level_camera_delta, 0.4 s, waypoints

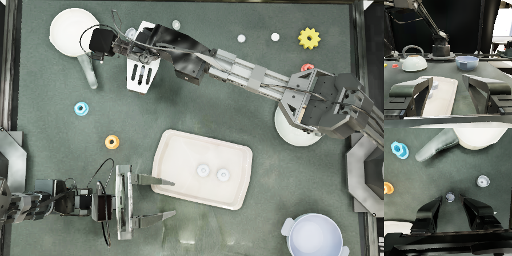R -101 830 234, -28 96 6, 21 0 98, 43. L -24 761 -61, 100 -8 1, 1 0 -100, 51. Camera 856, 3 99 11, 100 -3 0

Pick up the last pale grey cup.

R503508496499500498501 L500500500500500500501
